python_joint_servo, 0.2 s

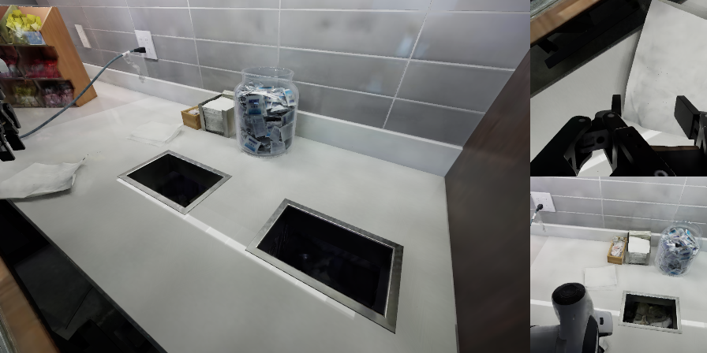R joints 6 -38 24 -165 18 123 43, 258 148 134, -10 -2 -100, 49 87 -6, 54. Camera 227 -578 403, 66 43 -61, 56 -83 2
arm.servo_j([0.110, -0.671, 0.424, -2.873, 0.322, 2.147, 0.758])
arm.gripper.move(0.054)

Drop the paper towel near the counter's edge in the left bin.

arm.servo_j([0.149, -0.638, 0.546, -3.030, 0.461, 2.424, 0.936])
arm.gripper.move(0.055)
